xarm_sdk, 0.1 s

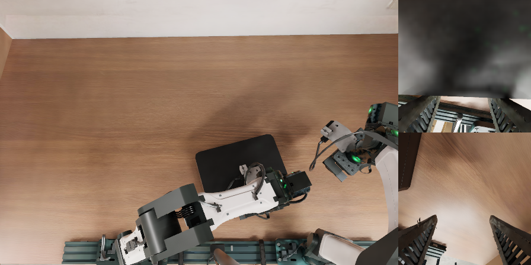R 252 -342 119, 18 -6 -98, 63 -76 16, 94. L 129 -98 42, -2 2 -100, 25 -97 -2, 75. Camera 38 45 886, 35 2 -93, 0 -100 -2
right.set_servo_cartesian([252.0, -341.7, 119.1, 170.8, -5.5, 40.8])
right.set_gripper_position(843)
left.set_servo_cartesian([128.5, -97.9, 42.4, -178.7, 0.8, 14.6])
left.set_gripper_position(677)

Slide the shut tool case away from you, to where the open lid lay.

right.set_servo_cartesian([252.3, -342.0, 119.3, 170.7, -5.6, 40.8])
right.set_gripper_position(850)
left.set_servo_cartesian([162.7, -93.8, 39.4, -179.1, 1.3, 13.6])
left.set_gripper_position(686)
